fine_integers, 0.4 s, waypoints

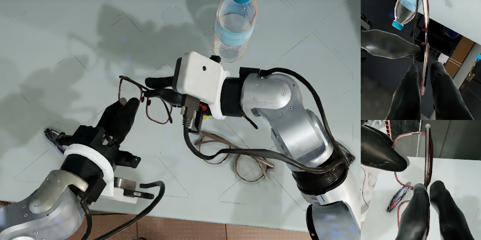R 387 64 244, 30 90 -30, 95 -28 12, 2. L 361 99 252, 81 -48 -34, 28 83 -49, 8. Camera 158 48 847, 29 -3 -96, -9 -100 0
38659,6429,24409,-16458,-13483,-13114,202,36088,9938,25183,-119,19901,-7149,810

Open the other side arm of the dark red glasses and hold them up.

37866,6327,25501,-17382,-14568,-12419,0,35667,11058,25433,1308,19655,-4175,0
